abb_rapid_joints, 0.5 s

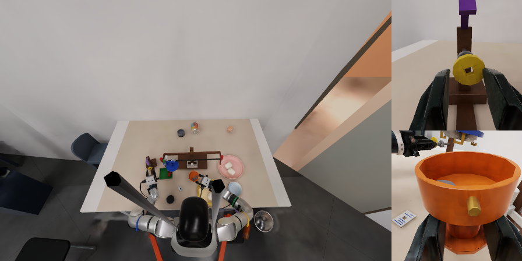R joints -43 -51 57 -6 42 -15 14, 304 18 114, 43 90 -8, 88 -40 26, 32. L joints -23 70 -60 7 -62 -50 49, 346 327 107, 93 36 10, 37 -93 -2, 31. Camera -71 -6 1077, 63 2 -78, 3 -100 0
T_ROB_R: MoveAbsJ [-42.7,-51.1,57.1,-5.9,42.3,-14.8,14.0], vmax, fine, tool0;
T_ROB_R: g_MoveTo 32.0;
T_ROB_L: MoveAbsJ [-22.5,70.1,-60.2,7.2,-62.4,-49.5,49.3], vmax, fine, tool0;
T_ROB_L: g_MoveTo 30.8;

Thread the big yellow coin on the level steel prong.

T_ROB_R: g_MoveTo 0.0;
T_ROB_L: MoveAbsJ [-23.8,68.9,-60.0,9.5,-64.2,-48.8,47.2], vmax, fine, tool0;
T_ROB_L: g_MoveTo 0.0;
